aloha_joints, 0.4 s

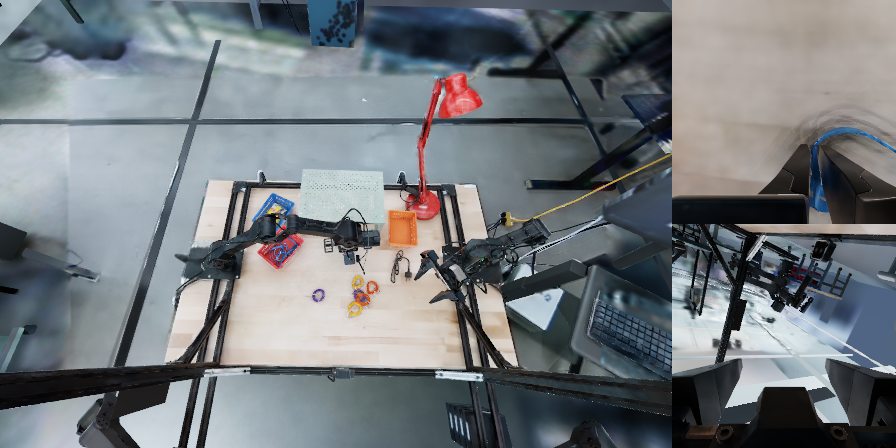R joints 24 5 0 4 -14 -19, -127 -249 198, -59 81 -2, -76 -56 -32, 79. L joints 7 140 113 -59 -14 90, 83 -17 16, 25 -2 -97, -9 100 -5, 5. Camera -307 26 1043, 43 0 -90, 1 -100 0
[0.117, 2.446, 1.964, -1.030, -0.253, 1.564, 0.07, 0.412, 0.094, 0.007, 0.073, -0.250, -0.336, 1.00]

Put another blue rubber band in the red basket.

[0.085, 2.387, 2.111, -1.249, -0.255, 1.527, 0.00, 0.412, 0.094, 0.007, 0.073, -0.250, -0.336, 1.00]
